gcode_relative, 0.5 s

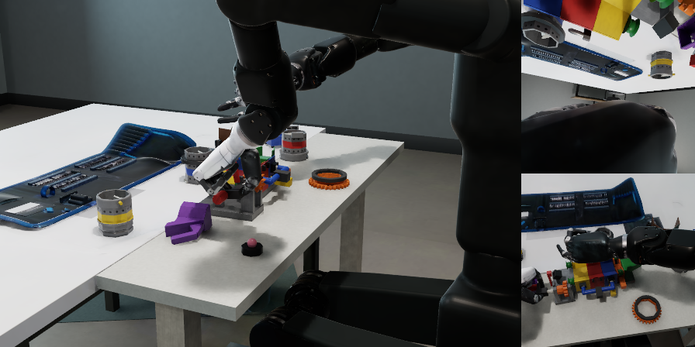R 512 121 180, 75 46 -48, -57 81 -11, 64, tips -34 77 169, -36 156 179, -33 94 115, -52 95 113, -70 99 108. L 413 214 63, -4 -45 -89, 100 6 -7, 17, tips 4 94 163, 5 136 175, 14 99 111, 32 102 111, 50 107 111. Camera -226 1169 466, 50 -81 -30, -85 -53 0

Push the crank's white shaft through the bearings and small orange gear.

T1 G91 G1 X0.0 Y0.0 Z0.0 A0.0 B0.0 C0.0 S68.7
T2 G91 G1 X-2.8 Y-3.9 Z3.1 A5.0 B-0.8 C3.0 S0.0
